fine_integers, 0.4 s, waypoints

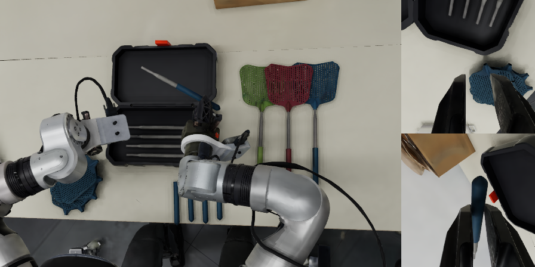R 369 -77 157, 91 0 -41, -35 49 -80, 12. L 300 150 127, 10 9 -99, -96 -24 -11, 23. Camera 145 -201 864, 22 17 -96, 2 -98 -17
36916,-7732,15690,-10362,17717,-6706,1178,30029,15034,12716,-23813,18463,-333,2287

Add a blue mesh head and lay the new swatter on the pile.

36893,-7727,15658,-10361,17730,-6685,0,27807,19062,8378,-25879,14800,3566,2404
